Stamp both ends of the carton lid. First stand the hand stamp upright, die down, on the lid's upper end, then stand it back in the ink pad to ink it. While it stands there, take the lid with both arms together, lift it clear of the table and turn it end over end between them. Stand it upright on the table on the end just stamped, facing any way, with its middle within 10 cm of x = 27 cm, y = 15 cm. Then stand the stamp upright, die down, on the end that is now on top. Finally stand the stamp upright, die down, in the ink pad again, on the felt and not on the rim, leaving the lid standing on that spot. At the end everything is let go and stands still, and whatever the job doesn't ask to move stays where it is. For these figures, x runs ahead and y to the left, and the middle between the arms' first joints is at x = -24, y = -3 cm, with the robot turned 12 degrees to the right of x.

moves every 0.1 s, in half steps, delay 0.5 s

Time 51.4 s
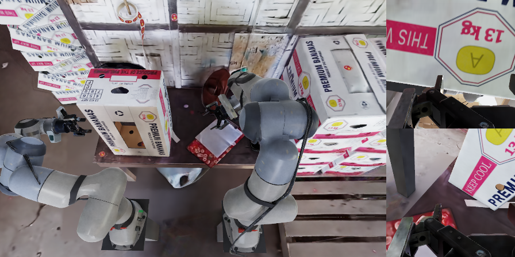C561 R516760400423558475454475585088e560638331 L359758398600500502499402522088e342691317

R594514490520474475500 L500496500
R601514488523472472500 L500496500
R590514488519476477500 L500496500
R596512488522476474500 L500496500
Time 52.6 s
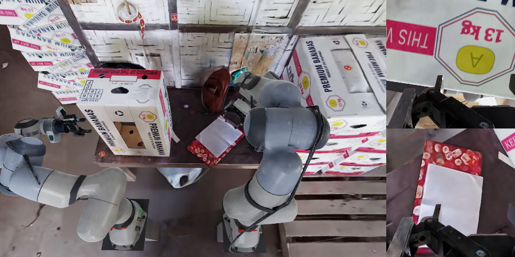C561 R549762403453587484424468556088e561632321 L359758397600500502499402522088e342691317

R596508488519474474500
R602506491522472471500
R587506491518476475500
R593506488519474474500
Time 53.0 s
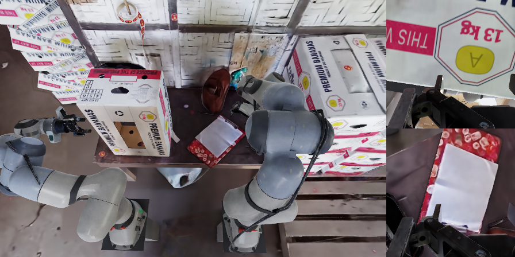C561 R561763404463593491416471545088e561630317 L358758398600500502499402522088e342691317

R599506491520472472500
R587506491518476475500
R586506490518476475500
R582504492516476477500
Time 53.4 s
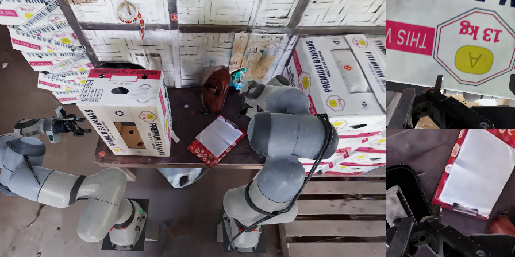C561 R573764404475597501409476533088e562628314 L359757398600500502499402522088e342690317

R580504493515476475500
R562502492509480481500
R554502492508482483500
R546502494507484484500
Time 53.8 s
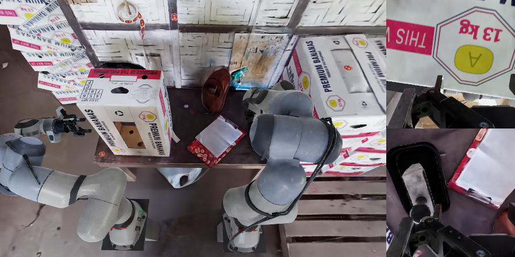C561 R585764405485598512404483521088e563627311 L359757397600499502499402522088e342690317

R545502496507484487500
R541502494505486488500
R537502496504488490500
R532502497504490493500
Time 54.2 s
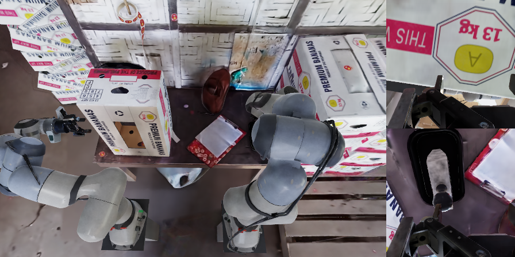C561 R593765405492598519401490514088e564627311 L359757397600499502499402522088e342690317

R528502499504490493500
R528504499504490493500
R523504499503490494500
R514504500501492496500
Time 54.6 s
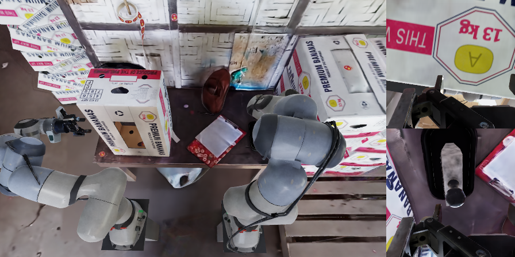C561 R598765404497597523400495508088e565627310 L359757397600499502499402522088e342690317

R510504501500494497500
R507504501
R506504500
R504504501
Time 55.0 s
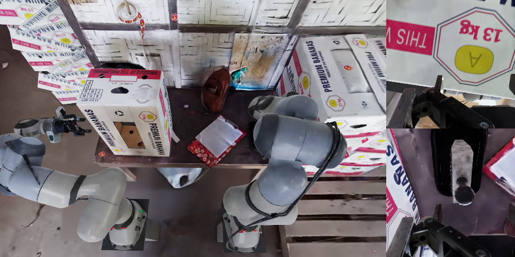C561 R602765404500597526400498505088e565627310 L359757397600499502499402522088e342690317

R504504501
R503504503
R501504501
R500504503
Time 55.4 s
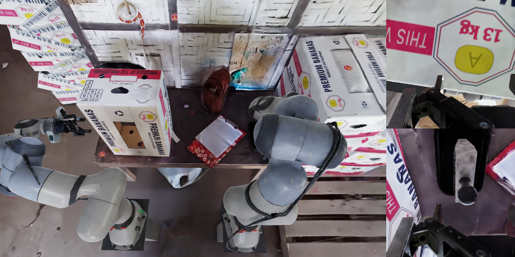C561 R603764404501596526400500504088e565627310 L359757397600499502499402522088e342690317

R500504503
R500504503
R503504503
R503504503
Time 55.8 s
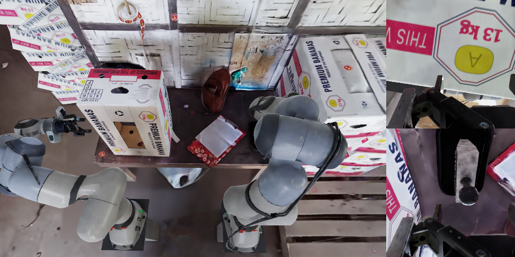C561 R603765404501596526400500503088e565627310 L359757397600499502499402522088e342690317

R502534510
R502562518
R502570524
R504580531
R507582534
R507568531501502501476
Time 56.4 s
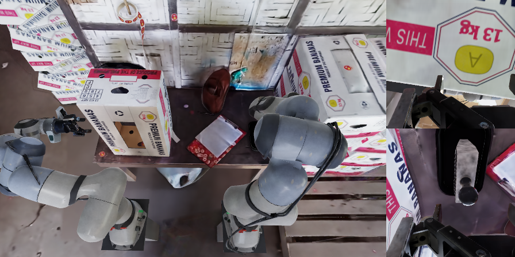C561 R603765404500597526400500502088e566628311 L359757397600499502499402522088e342690317

R508554527501502501476
R509530522503502500477
R508512518503502500495
R505500513
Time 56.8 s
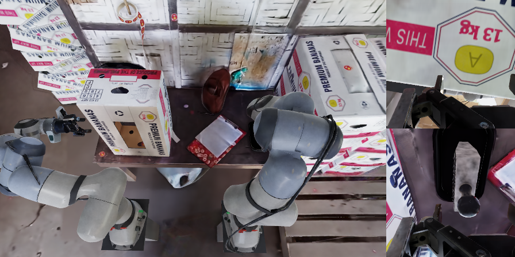C561 R602775405500597525400500501088e568632319 L359757397600499502499402522088e342690317

R502494510
R500494508
R502494507
R500494506503502500460
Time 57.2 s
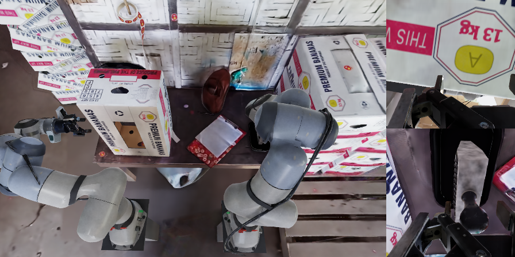C561 R603783407500597524400499501064e570636326 L359757397600499502499402522088e342690317

R500496503503502500460
R499498501501500499460
R500498500500500500460
R501500499500500500465
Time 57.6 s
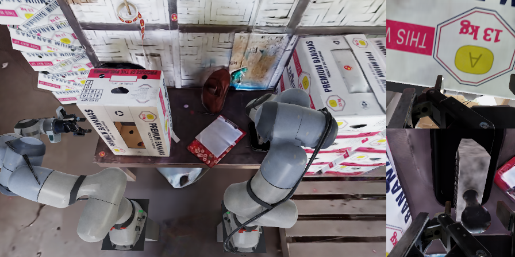C561 R603783408500597525400499502064e570636327 L359757397600499502499402522088e342690317

R501500499500500500465
R501500499500500500465
hold
hold
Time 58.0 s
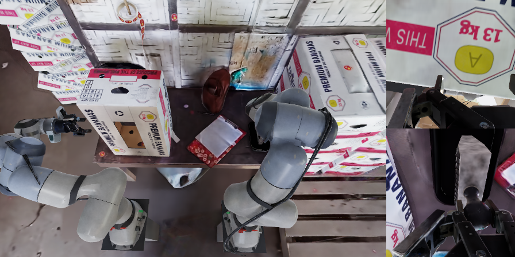C561 R603782409500597526400499502036e570636327 L359757397600499502499402522088e342690317

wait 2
R501464499
R501430499
R491386497
R479348496500496500490
R443332491499490501490
R443370482500492503490
R425380471499488501490
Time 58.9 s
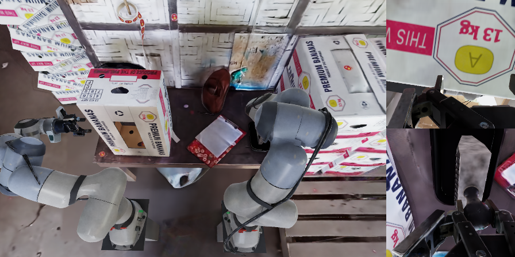C561 R604782409500597526400499502036e570635326 L359757397600499502499402522088e342690317

R411392466497484500490
R398390468494480500490
R387380471497478500490
R382372472497478500490
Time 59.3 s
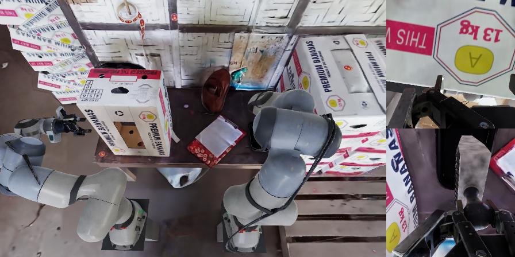C561 R602766412500596527400500499036e566630316 L359757397600499502499402522088e342690317

R382370472499478499490
R384370469499478499490
R389372470499476499490
R391374470500476497490
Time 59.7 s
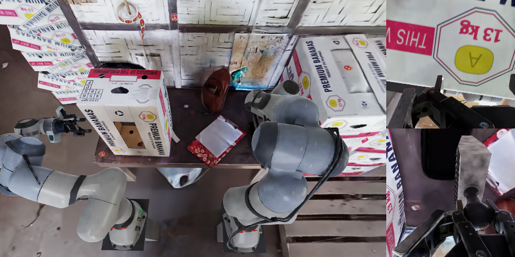C561 R590751410496596526401498490036e562625302 L359757397600499502499402522088e342690317

R394374475498478496490
R396372480498478496490
R399372482498478496490
R400372486498480496490
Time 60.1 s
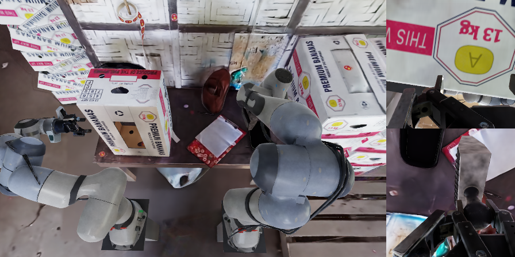C561 R572734409490596525403496477036e559622288 L359757397600499502499402522088e342690317

R400372486498480496490
R399372488498480496490
R399372488498480496490
R399372488497480497490
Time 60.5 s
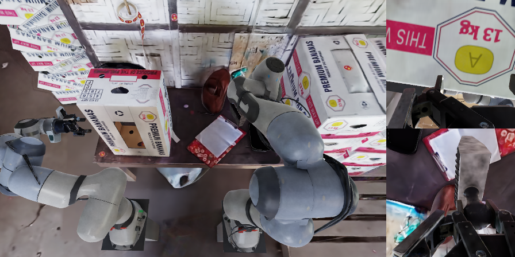C561 R554718406486596524407495463036e557622276 L359757397600499502499402522088e342690317

R399372488497480497490
R399372491497482497490
R398372492499482499490
R397374496497482500490
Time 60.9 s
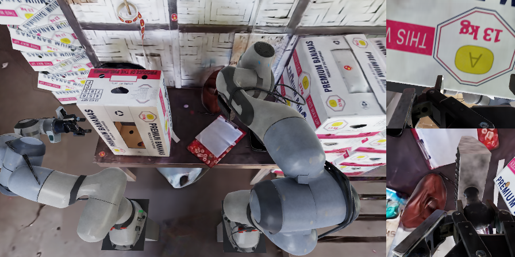C561 R537701405483596522413496450036e556623271 L359757397600499502499402522088e342690317

R395376501497482500490
R391380505494482500490
R388380508493482502490
R389380511493482502490
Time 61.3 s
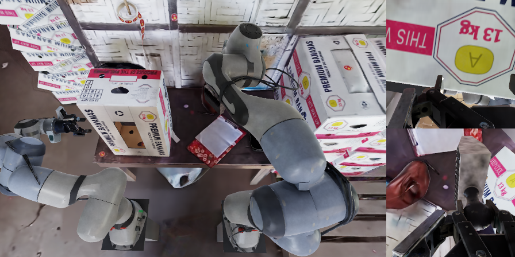C561 R519682402480596520422497437036e556623271 L359757397600499502499402522088e342690317

R391382511494482503490
R396384512494484503490
R428414512494492503490
R461446515
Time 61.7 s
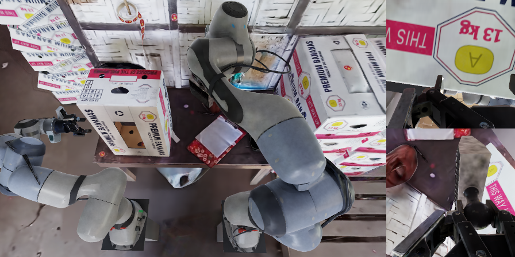C561 R505667399478596518430498429036e555623274 L359757397600499502499402522088e342690317

R488472516494506500490
R502486513496508499490
R506488508496508499490
R506486505496508499490
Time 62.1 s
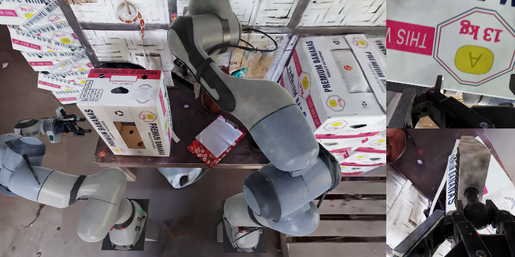C561 R487650398475596514441497419036e552622284 L359757397600499502499402522088e342690317

R506486505497508497490
R504490507
R504498507
R504502507
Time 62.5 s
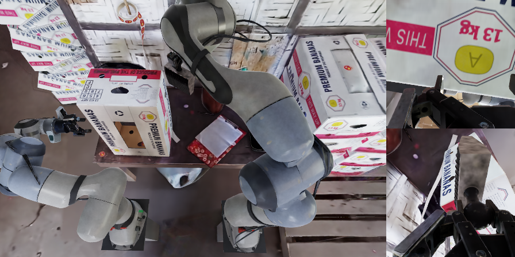C561 R485648400475596513442496418036e551622289 L359757397600499502499402522088e342690317

R507506504
R506504503
R506502500
hold
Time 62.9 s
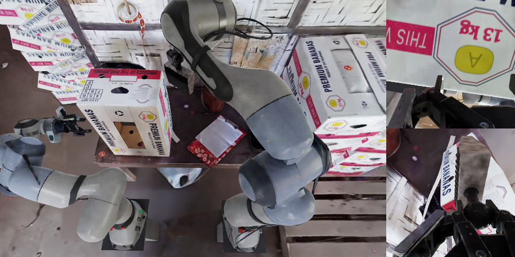C561 R485646400474596512440493421036e551623291 L359757397600499502499402522088e342690317

hold
hold
hold
hold
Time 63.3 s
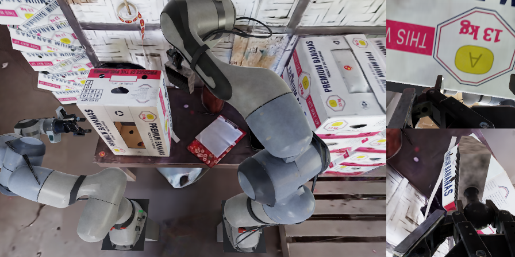C561 R485647401476596512439494421036e550623292 L359757397600500502499402522088e342690317

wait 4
R472500498
R441500499
R414502502
R421502508
R413504517
R409504524
R398504528
R409502527
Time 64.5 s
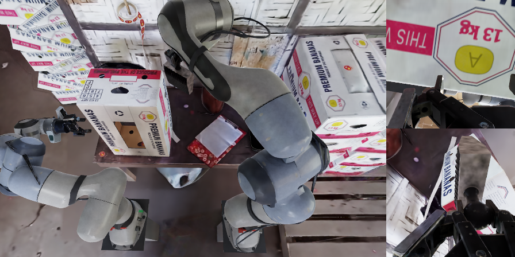C561 R481647399477596512439495421036e550623292 L359757397600500502499402522088e342690317

R405502526500500506490
R403502527
R396500526
R409500524
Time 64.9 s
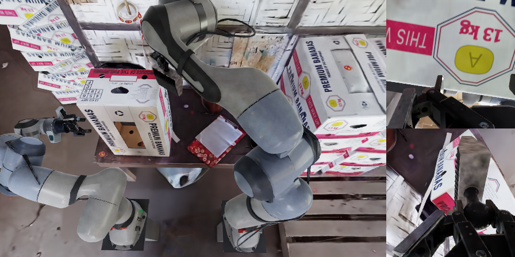C561 R470647398478597512439496421036e547624297 L359757397600499502499402522088e342690317

R419514523
R431526521
R444532519
R450530519
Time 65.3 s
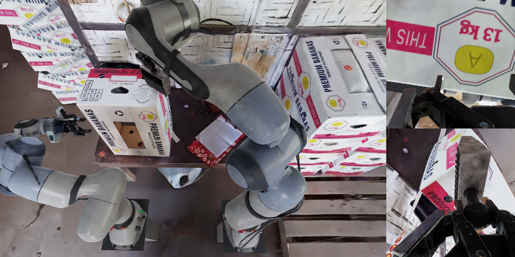C561 R459647399477597512439495421036e543626302 L359757397600500502499402522088e342690317

R455524516
R462518514
R472516512
R478516512
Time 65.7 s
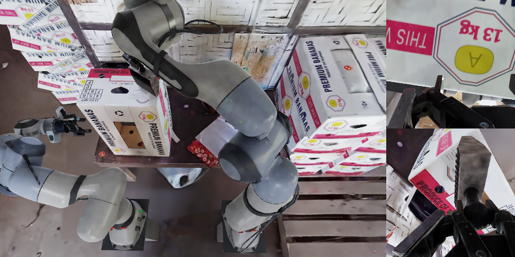C561 R448650400477597512439495421036e538628308 L359757397600499502499402522088e342690317

R483520512
R485520510
R486524509
R488528508
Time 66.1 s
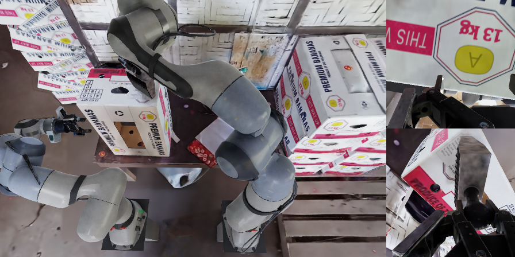C561 R445653400477597512439495421036e536629310 L359757397600500502499402522088e342690317

R490524507
R492518506
R493512504
R493510504500500503540
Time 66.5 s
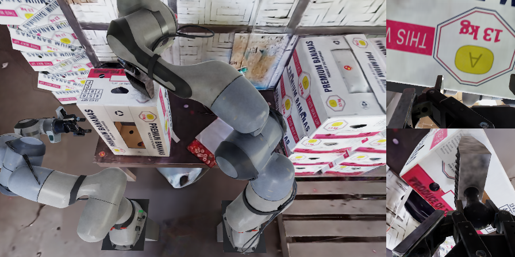C561 R444654401476596512439495421036e536630310 L359757397600500502499402522088e342690317

R493508504500500503540
R493508504500500503540
R496510502500500503540
R499512499499500501529
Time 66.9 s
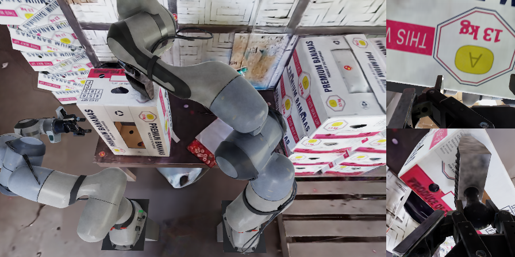C561 R443657401477597512439495421036e536630310 L359757397600500502499402522088e342690317

R501514499497500500515
R503510497
R503506497
hold
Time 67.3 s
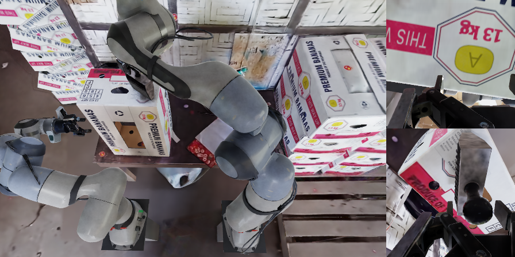C561 R442656402475596513439495421066e536630310 L359757397600500502499402522088e342690317

hold
R500498497
R500498497
hold
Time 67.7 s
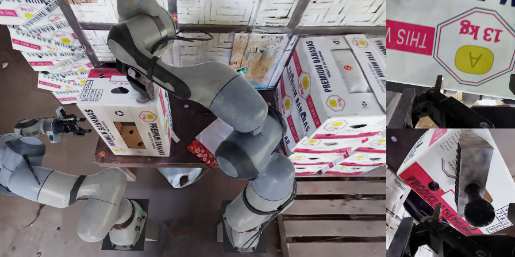C561 R442658402476596512439495421088e536630310 L359757397600500502499402522088e342690317

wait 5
R503494494500500500476
R508490491500500500476
R508490491500500500477
R507494493500498500495
R507498496
R504502498
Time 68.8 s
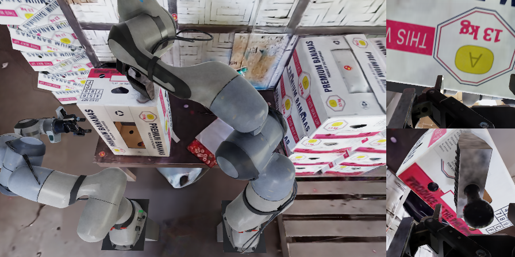C561 R442658402475596512439494421088e537629310 L359757397600500502499402522088e342690317

hold
hold
R501500501500498500460
R501500501500498500460
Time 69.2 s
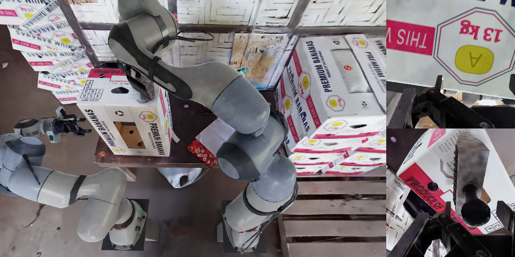C561 R443656401475596512439494421064e537629309 L359757397600500502499402522088e342690317

R501500501500498500460
R500500500500500500460
R500500500500500500465
R500500500500500500465
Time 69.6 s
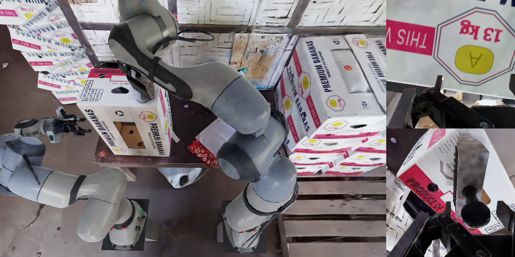C561 R443657401475596512439494421063e537629309 L359757397600500502499402522088e342690317

R500500500500500500465
hold
hold
hold
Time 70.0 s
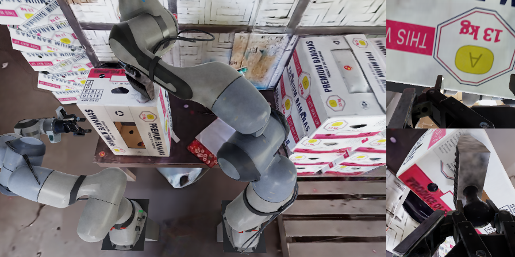C561 R443657401475596512439494421036e537629309 L359757397600500502499402522088e342690317

hold
R500472500
R500444500
R531440499
R557444501
R578458504
R567472502
R575480496
R580486487
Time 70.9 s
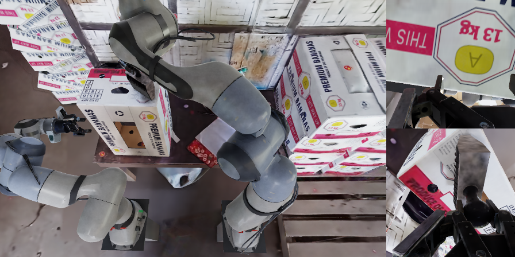C561 R444655400475596511440494421036e538629309 L359757397600500502499402522088e342690317

R591488484
R577488485
R582494486503504500490
R582502486503506500490
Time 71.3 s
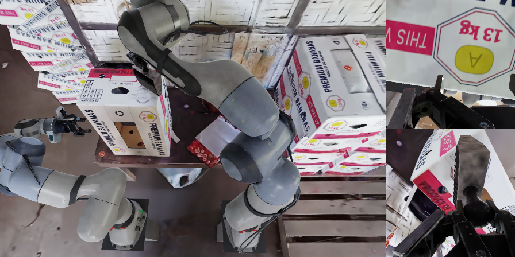C561 R453650402475596511440494420036e540627307 L359757397600500502499402522088e342690317

R587508489503506500490
R569504493503506500490
R569512496504508501490
R568518498506508503490
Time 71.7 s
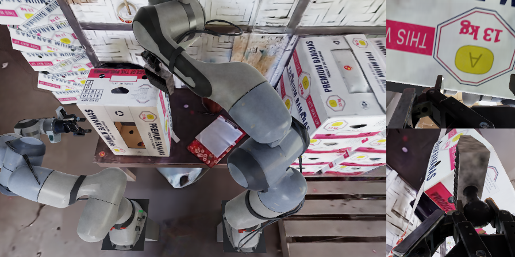C561 R465650401475596511440493421036e545625300 L359757397600500502499402522088e342690317

R574526500506510503490
R561520499506508503490
R561526499504510501490
R558532499506512503490
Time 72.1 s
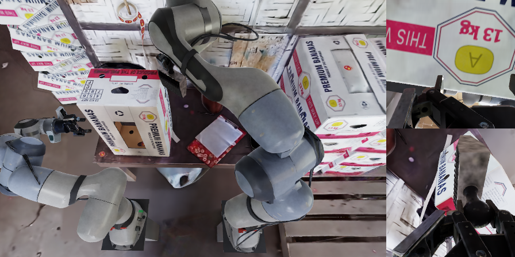C561 R479652400477597511437493422036e549623292 L359757397600500502499402522088e342690317

R564540502506514503490
R551532501506512503490
R552534500504512501490
R552536502504512501490
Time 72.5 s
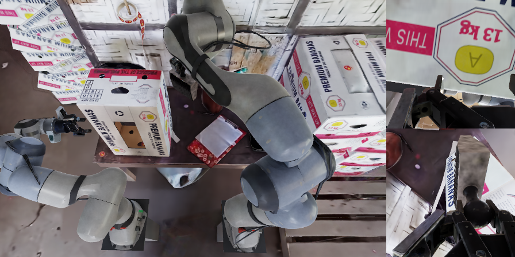C561 R489657400477597512434493425036e552622287 L359757397600500502499402522088e342690317

R557542504507514501490
R545530504507512501490
R548532504507512501490
R550534503507512501490
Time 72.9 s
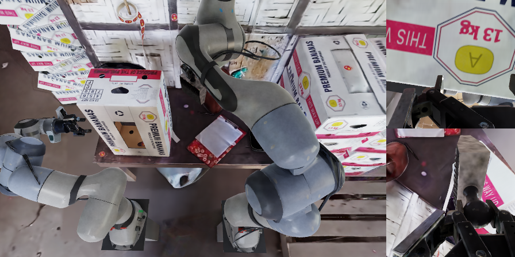C561 R498665401478597513430493429036e554622282 L359757397600500502499402522088e342690317

R557540507507514501490
R545528504506512500490
R550530505506512500490
R551532507506512500490
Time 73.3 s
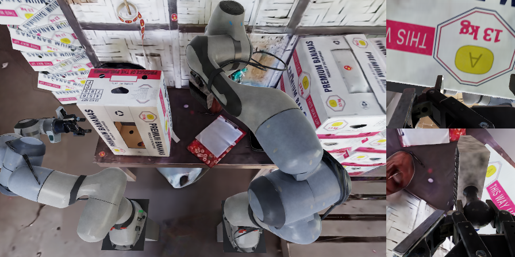C561 R508674401479597514425493435036e556622277 L359757397600500502499402522088e342690317

R557538509507514498490
R547526508507510498490
R550528508507510498490
R553528508507512498490
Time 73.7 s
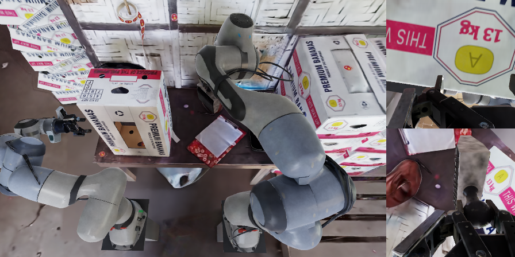C561 R516682402480597515421493440036e556623274 L359757397600500502499402522088e342690317

R560534509507514498490
R547524508508510497490
R548526510508510497490
R553528511507510496490
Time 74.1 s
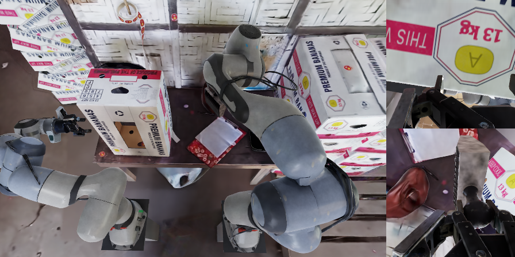C561 R524690402481597516417493445036e557623273 L359757397600500502499402522088e342690317

R560534512507512496490
R550522511507510496490
R553526514507510496490
R556528516505510494490
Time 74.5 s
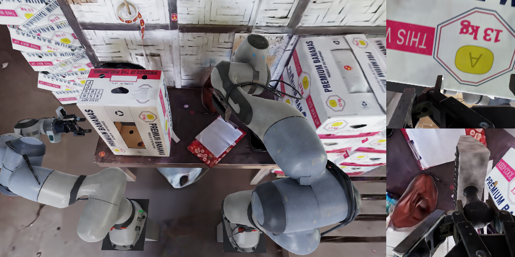C561 R534700403481597518413492452036e557623272 L359757397600500502499402522088e342690317

R563536518505512494490
R552526518505508494490
R553532522505508494490
R556536525504510493490
